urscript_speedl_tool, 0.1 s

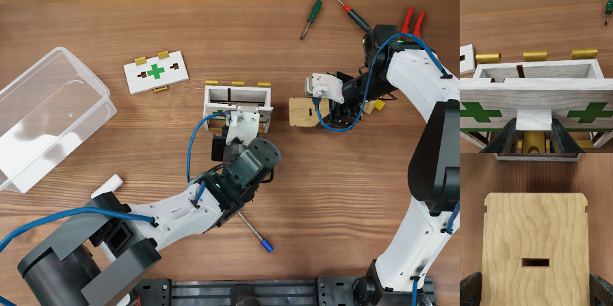R 209 738 341, -50 87 2, 3 0 100, 74. L 17 681 289, 1 43 90, 100 7 -4, 22. Camera 786, 0 95 31, 100 0 0

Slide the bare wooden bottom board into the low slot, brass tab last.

speedl(in_tool([0.000, 0.000, 0.000, 0.00, 0.00, 0.00]), a=5) # right
rq_move(165) # right
speedl(in_tool([-0.005, 0.002, 0.004, 0.00, 0.00, 0.00]), a=5) # left
rq_move(255) # left
